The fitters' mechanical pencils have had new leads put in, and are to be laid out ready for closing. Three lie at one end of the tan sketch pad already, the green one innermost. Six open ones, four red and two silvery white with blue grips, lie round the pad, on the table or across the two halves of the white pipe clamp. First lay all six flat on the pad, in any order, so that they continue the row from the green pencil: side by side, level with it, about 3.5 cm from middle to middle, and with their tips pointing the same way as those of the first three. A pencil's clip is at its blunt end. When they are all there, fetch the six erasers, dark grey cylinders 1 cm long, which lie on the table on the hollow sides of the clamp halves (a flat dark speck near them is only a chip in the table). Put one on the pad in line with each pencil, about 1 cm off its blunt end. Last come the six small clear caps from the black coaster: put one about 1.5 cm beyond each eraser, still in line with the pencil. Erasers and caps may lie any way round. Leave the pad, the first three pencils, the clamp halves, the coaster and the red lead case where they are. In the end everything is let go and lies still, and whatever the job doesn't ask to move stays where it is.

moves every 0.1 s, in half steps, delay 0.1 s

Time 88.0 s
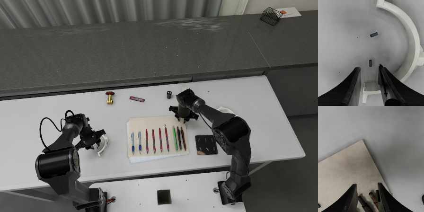C558 R529726364500600498589499455019 L418728334500600499582500557021

R570492506502538500500
R556494505500530498500
R564494506500534498500
R570494506500538498500
R558494503500532498500
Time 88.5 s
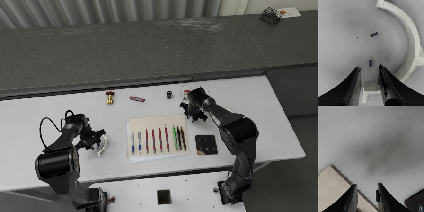C558 R540726365500600499577499436019 L418728334500600499582500557021

R564496506500534498500
R572496506500538498500
R558496503500532498500
R564496504500534498500
R572496504500538498500
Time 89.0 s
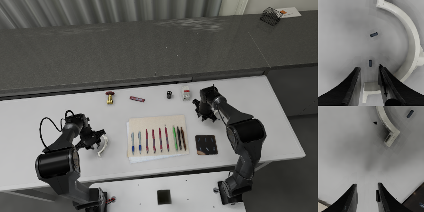C558 R552726366500600499559499420019 L418728334500600499582500557021

R558498503500530498500
R562498503500534498500
R562498503498534498500
R558498503498532500500
R554498501498530498500
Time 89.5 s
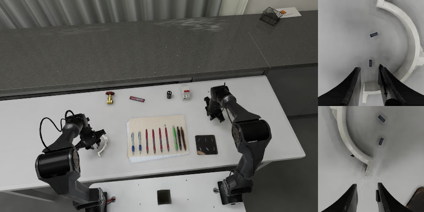C558 R564726368499600499541500409019 L418728334500600499582500557021

R544498502498528498500
R538498501498526498500
R534500503498522498500
R526500502498516498500
R520506502498516498500
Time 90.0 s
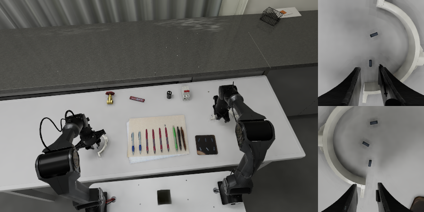C558 R571725368499600500524500403019 L418728334500600499582500557021

R516510501498516498500
R514516501498520498500
R514518499496520498500
R516520499496522498500
R512516497496514498500
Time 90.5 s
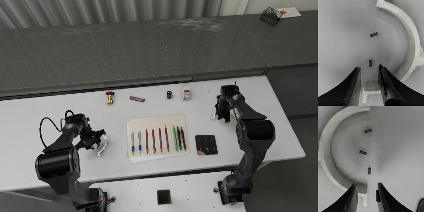C558 R573727369499600501512501401019 L418728334500600499582500557021

R508510497496508498500
R506508495
R505508494
R505508494
R505506494
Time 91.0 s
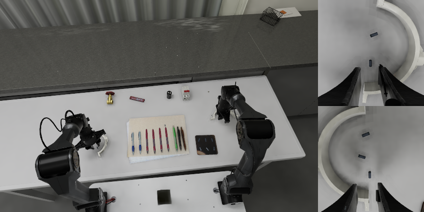C558 R574728369499600501507501400019 L418728334500600499582500557021

R505504494
R502502496
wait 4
R502514498
R504528496
R504536498
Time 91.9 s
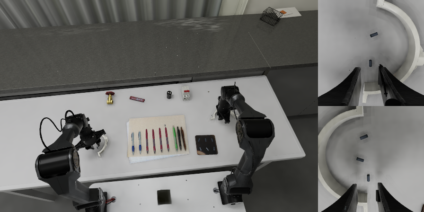C558 R575730368500600498507498400019 L418728334500600499582500557021

R504538502
R502530504
R502524504
R500514504
R500508504
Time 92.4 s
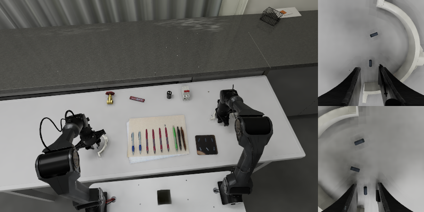C558 R575735368500600499507499400019 L418728334500600499582500557021

R500506502
R500506502
R500506502500502500495
R500506502500502500495
R500506500500500502491
R500504500500500500493
R500504498498500500495
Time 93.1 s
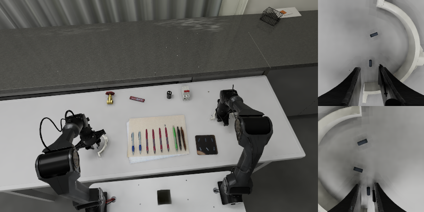C558 R575735369500600500507500400009 L418728334500600499582500557021

R501504494498500502495
R501504492
R501504492
R501504494
R501504494
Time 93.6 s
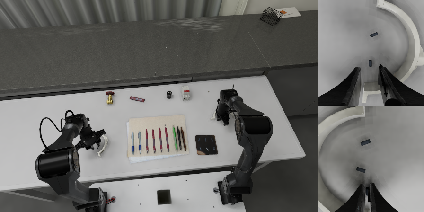C558 R575735370500600501507501400002 L418728334500600499582500557021

R501488492498500500505
R501474492
R501462492
R500448496
R481436506504484500500
R465434509506466501500
R437446505506454501500
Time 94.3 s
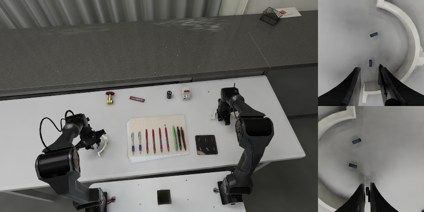C558 R575731367501600496510496401002 L418728334500600499582500557021

R415460503506450503500
R429470504508464503500
R427474504508466503500
R422476501506464503500
R432480500506468503500
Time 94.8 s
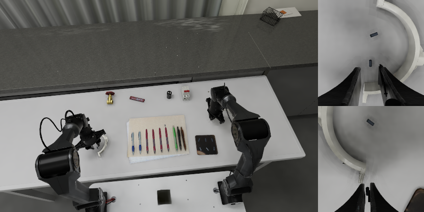C558 R561727366501600497539496408002 L418728334500600499582500557021

R424480499506464503500
R418480501506462503500
R427480504506468503500
R421480503506466505500
R418484501506462505500
